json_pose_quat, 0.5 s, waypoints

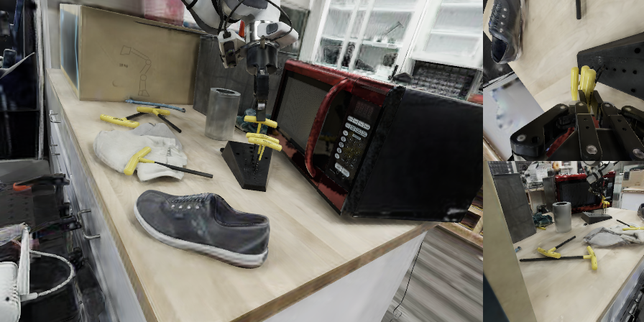R 598 -161 154, -18 -47 -87, 60 64 -47, 14. Camera 147 -654 305, 60 71 -38, 80 -58 18
{"arm": {"position": [0.598, -0.161, 0.154], "rotation": [0.004, -0.333, -0.907, 0.259], "gripper": 0.014}}

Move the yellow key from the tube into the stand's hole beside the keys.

{"arm": {"position": [0.608, -0.162, 0.157], "rotation": [-0.002, -0.335, -0.905, 0.263], "gripper": 0.000}}
